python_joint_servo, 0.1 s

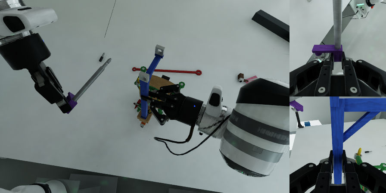R joints 47 -26 -3 -148 128 149 -140, 358 29 327, 32 93 -18, 95 -32 1, 17. L joints -12 -29 -3 -118 -28 69 32, 263 218 405, -44 -36 -82, -61 -55 57, 19. Camera 140 8 756, 45 5 -89, 14 -99 1
right.servo_j([0.826, -0.459, -0.056, -2.581, 2.242, 2.598, -2.452])
right.gripper.move(0.017)
left.servo_j([-0.209, -0.508, -0.046, -2.056, -0.493, 1.196, 0.567])
left.gripper.move(0.019)

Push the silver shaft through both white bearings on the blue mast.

right.gripper.move(0.000)
left.servo_j([-0.207, -0.531, -0.091, -2.054, -0.585, 1.160, 0.381])
left.gripper.move(0.000)
